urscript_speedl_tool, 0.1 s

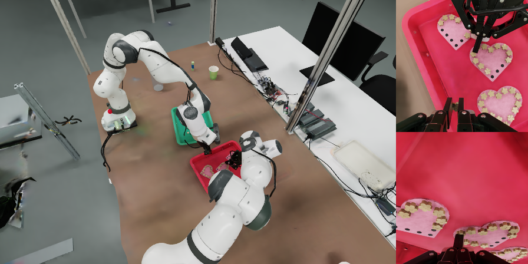R 174 1173 672, -62 76 18, -27 1 -96, 0. L 65 1103 705, 29 96 2, 5 0 -100, 11. Camera 1196, 0 79 61, 100 0 0

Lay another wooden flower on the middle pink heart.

speedl(in_tool([0.000, 0.000, 0.000, 0.00, 0.00, 0.00]), a=5) # right
rq_move(254) # right
speedl(in_tool([0.049, 0.163, 0.107, 0.04, 0.19, 0.00]), a=5) # left
rq_move(254) # left
